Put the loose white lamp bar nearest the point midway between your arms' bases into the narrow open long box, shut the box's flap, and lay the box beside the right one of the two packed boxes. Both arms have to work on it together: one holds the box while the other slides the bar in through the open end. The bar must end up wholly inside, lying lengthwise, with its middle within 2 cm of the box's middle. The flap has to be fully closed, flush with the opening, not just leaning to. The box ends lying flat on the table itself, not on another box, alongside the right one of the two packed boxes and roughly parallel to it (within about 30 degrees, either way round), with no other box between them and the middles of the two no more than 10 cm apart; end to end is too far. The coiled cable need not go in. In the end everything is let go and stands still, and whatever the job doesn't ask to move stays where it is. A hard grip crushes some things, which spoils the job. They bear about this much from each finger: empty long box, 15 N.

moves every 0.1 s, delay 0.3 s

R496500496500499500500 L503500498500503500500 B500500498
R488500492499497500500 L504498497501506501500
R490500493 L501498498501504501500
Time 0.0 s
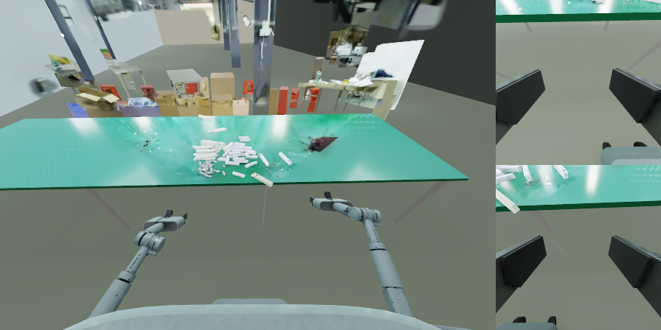C541 R600691397500568573600502499088e605651252 L397705380501569573600499500087e390654234 E500541

R490500494499498501500 L502499497500504500500
R487500492499497501500 L505498497501507500500
R486500490499496500500 L505498496501508501500
R487501490499496500500 L505498495501508501500
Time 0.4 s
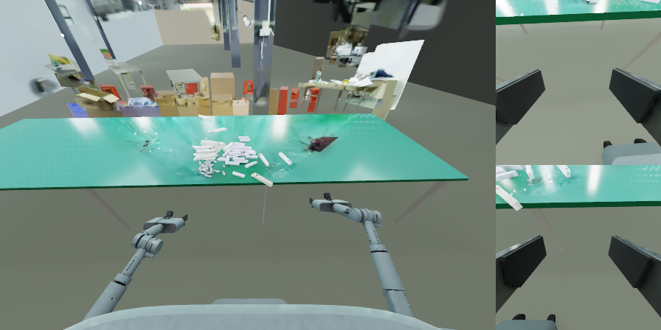C541 R598691395498569573600501501088e605652251 L398704378505568573600498495087e386653233 E500541

R491500494 L503498498501506501500
R490500493499498501500 L501499497500505501500
R487500491499497501500 L503498497500506501500
R486500490499497500500 L504498497501507501500
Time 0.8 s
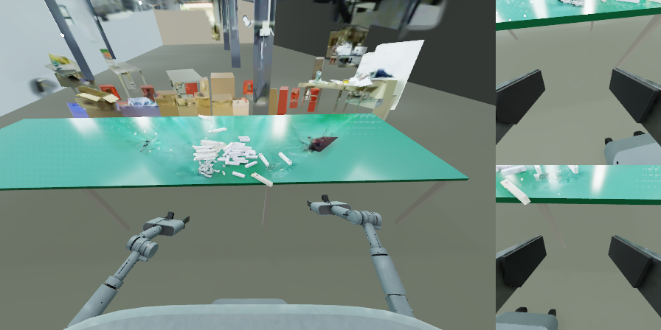C541 R594692391495570571600501506088e606652249 L402704376514567573599498483087e378651231 E500541

R486500491499497500500 L505498497501507501500
R487500491499497500500 L504499496500506501500
R490500493 L502498498501504500500
R489500493499497501500 L501498498501505500500
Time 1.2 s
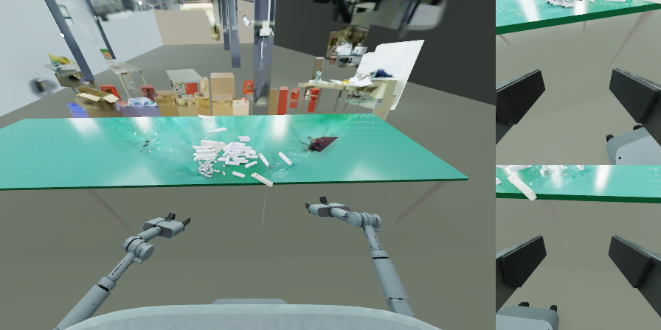C541 R590692388493571570600501509088e606652247 L405703375520566572597498474087e370649231 E500541

R487500491499496501500 L503499497500506501500
R486500490499497500500 L503498497501507501500
R487500491499497500500 L504498497501507501500
R486500491499496500500 L503499497500506501500
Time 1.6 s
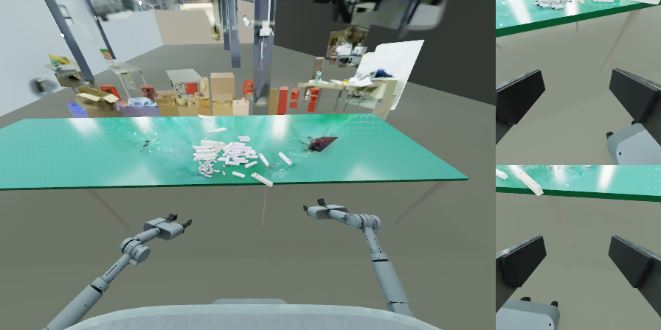C541 R587692384490572569599501513088e606653245 L407703373527565571594498466087e364646232 E500541

R489500492 L503498498501505500500
R489500492500497501500 L503498499501505501500
R487500491499497501500 L503499497500506501500
R487500490499497500500 L504498497501507500500
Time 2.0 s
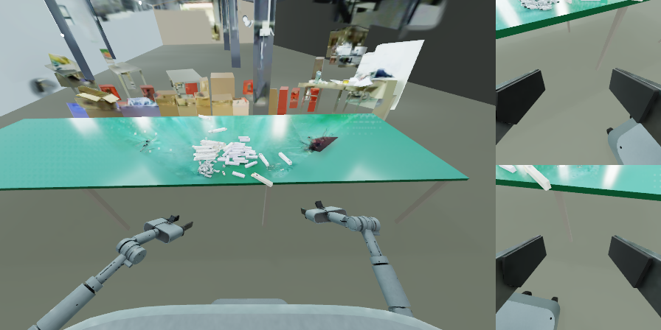C541 R582693380488573567598501518088e606653243 L410703371534564569590498457087e356643233 E500541

R486499490499497500500 L503498498501507501500
R486500490499496500500 L503499497501506501500
R488500493499497500500 L502498499501505501500
R489500492499498500500 L502499498500505501500
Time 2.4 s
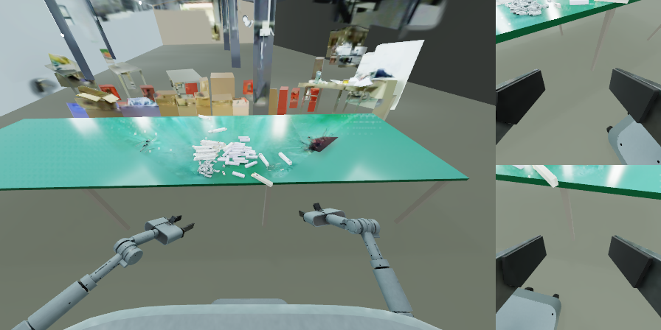C541 R578693377485574566598501521088e606653240 L413702369540563566586498449087e349639236 E500541

R487499491499497500500 L504498498501506500500
R487500490499496500500 L504498497501507500500
R487500490499497501500 L503498497500507501500
R486500490499497501500 L503498498501507501500
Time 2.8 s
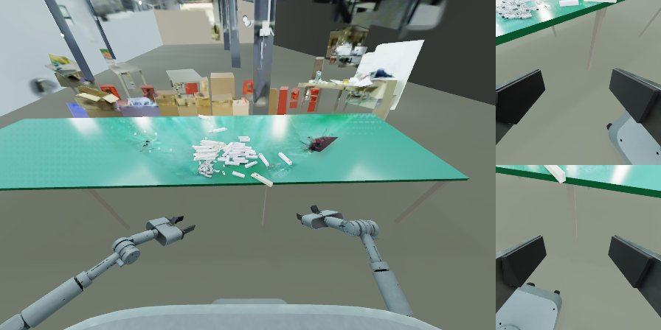C541 R574693373483575564597500525088e606653239 L416702367546562563581498442087e343634239 E500541

R489499493 L502498499501505501500
R489499492499497500500 L502499499500505501500
R487500491499496500500 L504498498501506500500
R487500491500497500500 L503498498501507500500
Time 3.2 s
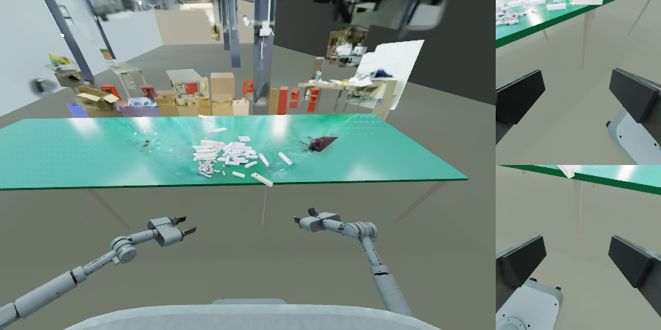C541 R570694369480576563596501529088e606653237 L419701365553562559575498434087e336628245 E500541

R487500490499497500500 L503498497501507501500
R487499490499496500500 L502498499501506501500
R488499492499497500500 L503499499500505500500
R488499492499498500500 L502498499501506501500
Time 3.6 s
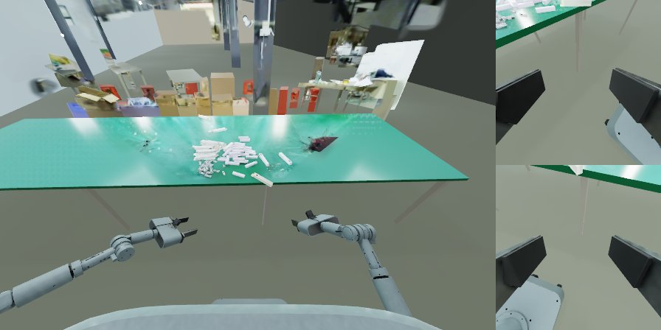C541 R566694365478576561594500534088e606653235 L422701363559560554569498427087e331621252 E500541

R487499491499497500500 L503497498501507501500
R487500490499496500500 L503497499501506500500
R487500490499497500500 L503497500501506500500
R487499490499497500500 L503498499500507501500e503504500
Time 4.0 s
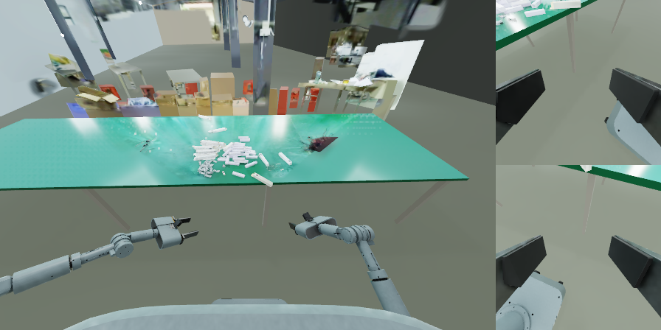C541 R562694362476577559593500538088e606653234 L425701361564560549562498422087e327613260 E500541

R488499493500497501500 L503497500500505500500e505515489
R489499493500497501500 L504497500501504499500
R488500490499497500500 L504498497501506500500
R486499490499497500500 L505497498501506499500
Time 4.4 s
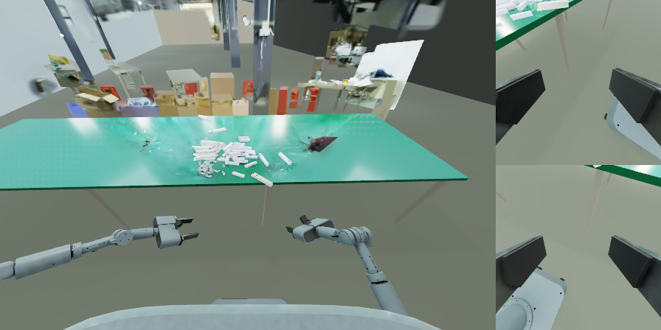C541 R557694358474578556591500542088e605654233 L427700360568560543554499416087e326609267 E500541

R487499491499497500500 L504498498501506499500
R487499490499496500500 L505498497500506500500
R489499492499497500500 L504498499500505500500
R488499492499497500500 L503498499501506500500
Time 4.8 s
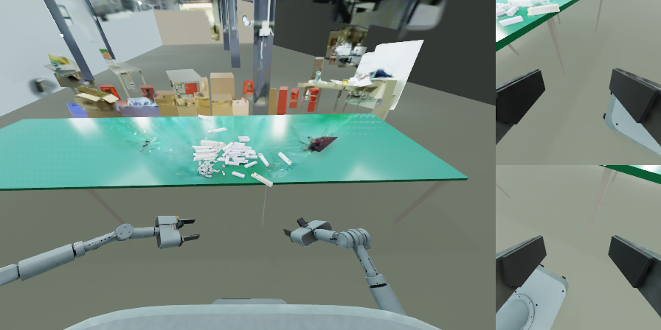C541 R553695354472579554589501545088e605654232 L430700357572558537546499411087e328613264 E500541

R487499491500497500500 L504498498501506499500
R487499491500497500500 L505497498500506499500
R486500490499496500500 L505497498500507500500
R486499491499496500500 L505497499501507500500
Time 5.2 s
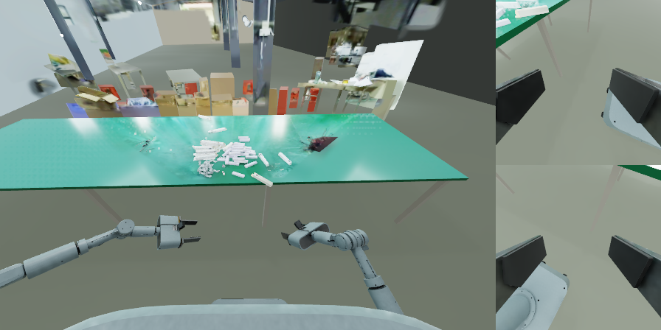C541 R549695351470580552587500549088e605654231 L432700355576558530538499408087e330616265 E500541

R489499492 L504498500501505500500
R489499492499498500500 L504498499501505500500
R487499490499497500500 L505498497501506499500
R486498491500496500500 L505497498500506499500
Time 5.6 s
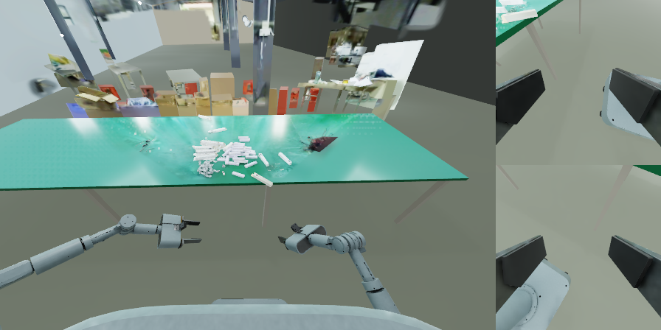C541 R545695347469581550585500553088e604654230 L435700353579557523529499404087e333618266 E500541

R487499491499496500500 L505497498500507500500
R487499490499497500500 L505497498501507500500
R489499492500498500500 L503498499501505500500e506505503
R488499492499497500500 L503498499500505500500
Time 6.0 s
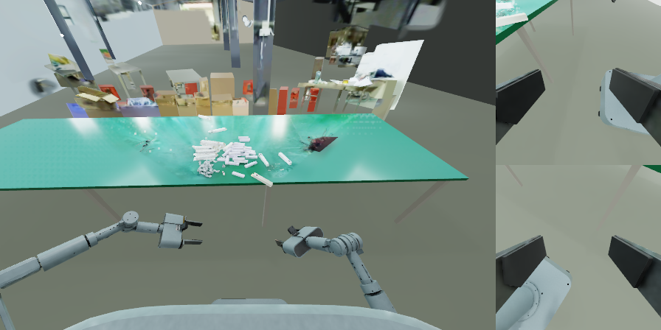C541 R541696343467582548582500557088e603654229 L438699351581556516520498402087e335619268 E500541

R487499491499497500500 L505498498500506499500
R487498491500497500500 L505498498501507499500
R486498490499496500500 L505498498501507500500
R486499490499496500500 L505497498500506500500
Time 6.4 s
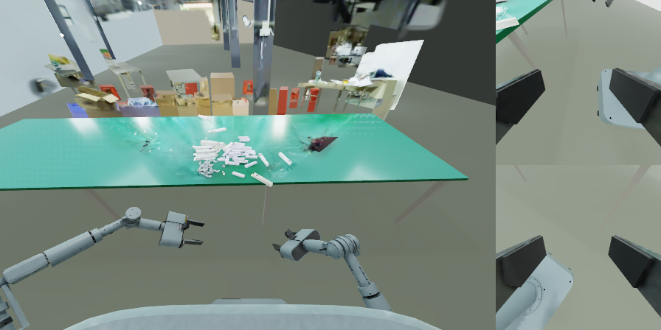C541 R537696339466583545580500560088e602654228 L440698350583555509512499401087e338621270 E500541

R489499492 L504497498500505500500
R489499492499497500500 L503498499501505500500
R487499491499497499500 L504498498501507500500
R487498490500497499500 L505498497500507499500
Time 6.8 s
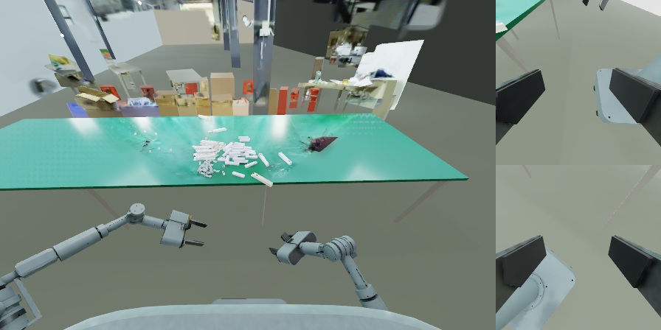C541 R532696335465583543577500563088e601654228 L443698348584554502503499400087e341622274 E500541

R486498490500496500500 L505498498500506499500
R487499490499496500500 L505498498500506500500
R489499492 L504498499501506500500
R489498493500498500500 L504498499501506500500
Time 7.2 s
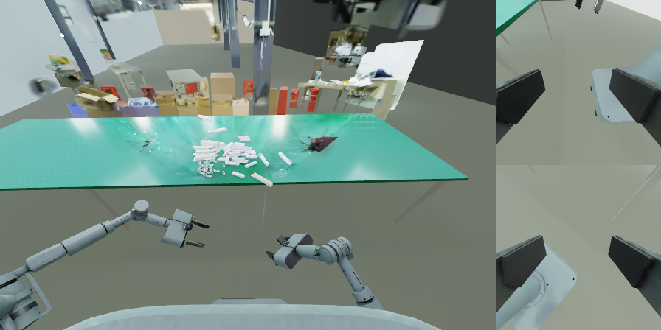C541 R528696332464584541575499567088e600654228 L445698346585553494493499400087e344622277 E500541

R487499491499497500500 L504498497500506500500
R486499490499496500500 L505497497500507499500
R487498491500497500500 L505497498500507499500
R489498492500497500500 L505498499500506500500
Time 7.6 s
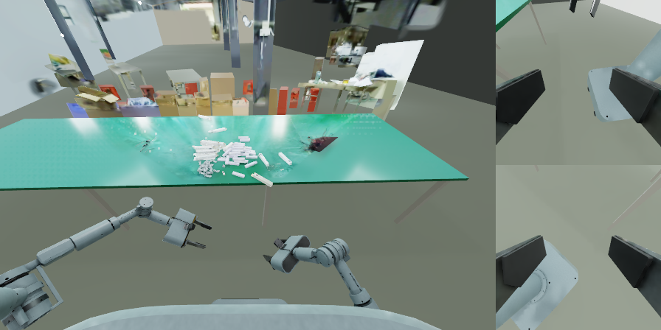C541 R524697328463585538572500569088e599654227 L448697344584552487485499401087e347623281 E500541

R490498493 L503498499500505500500
R490499493499498500500 L503498498500505500500
R490499493499497500500 L503498499501505500500
R491498495 L503498499501505500500
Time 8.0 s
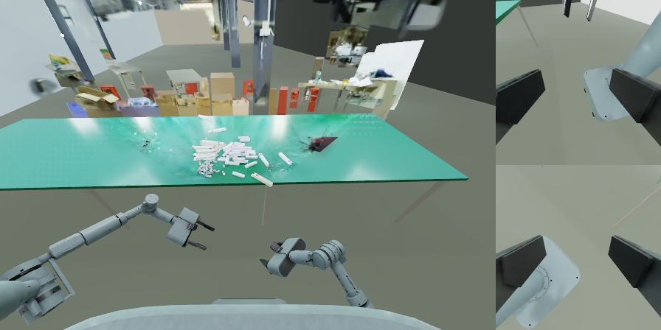C541 R520697325463585536569499572088e597654227 L451697342583551478475499403087e351623286 E500541

R493498495500498500500 L502498499500504500500
R493498495 L502498500500504500500e508502504
R493498496 L501499500500504500500
R493498496499498500500 L502499500
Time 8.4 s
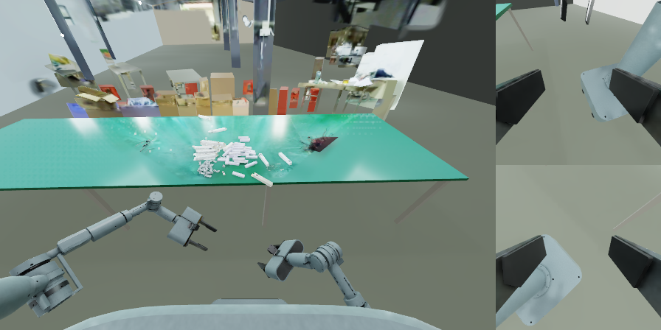C541 R517697322462586534567500574088e596654226 L453696341582550473469499405087e355623288 E500541

R494498497 L501499500500502500500
R494498498 L500499500500503500500
R494498497 L500498500501503500500
R495498498
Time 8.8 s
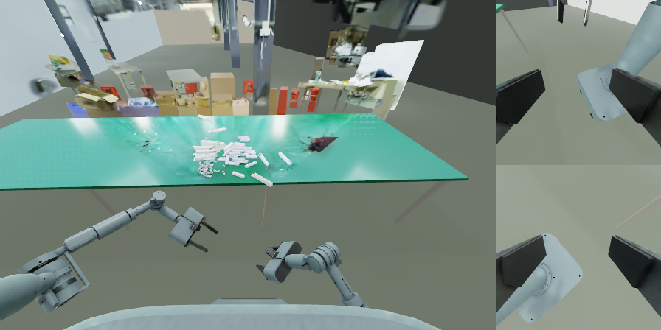C541 R516697320462587533565500576088e596654226 L455696339581550468464499407087e358623290 E500541

R496498498500499500500 L499499501
R495498497 L500499501500502500500
R495498497 L499499500
R495498498500499501500 L500499501500502501500
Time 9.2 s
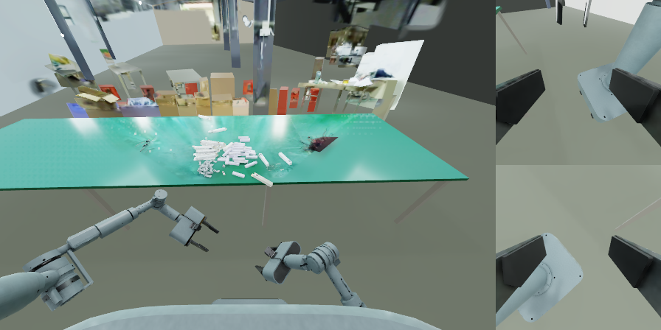C541 R515697319462587533565500576088e595655227 L455696339580549467462500407087e359623291 E500541

R495498498 L499499500
R495498497500499500500 L500498501500502500500
R495498497 L499499500
R494498497500498500500 L500499501500502500500
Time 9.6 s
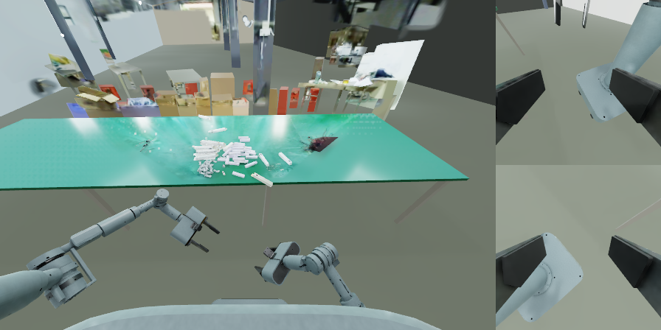C541 R514697319462587533564499577088e595655227 L456696338580549465460500408087e360623293 E500541

R495498497
R496498499 L499499501
R497498499 L498499501
R497498500 L497499501
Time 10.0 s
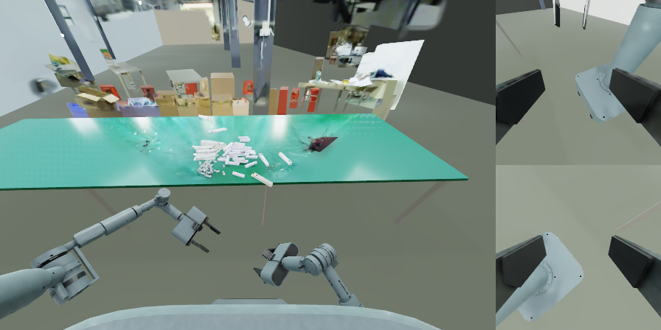C541 R513697318462587532563499578088e594655226 L457696338579549463457499409087e362623294 E500541

R497498500 L498499501
R498498500 L498499502
L498499501
hold
hold
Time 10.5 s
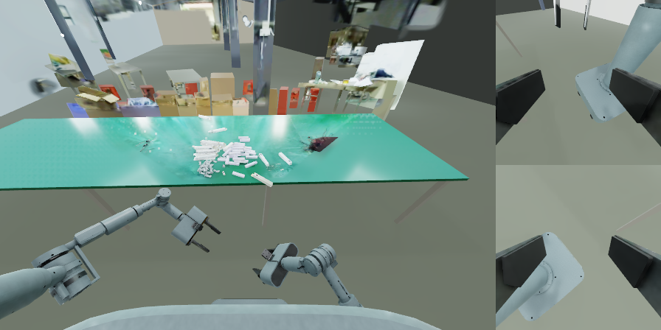C541 R512697317462587532563499578088e594655226 L457695338579549462457500410087e362623294 E500541

hold
B505499500
B510499500
B515498500
B518498500
B520497500
B520497500
B520497500
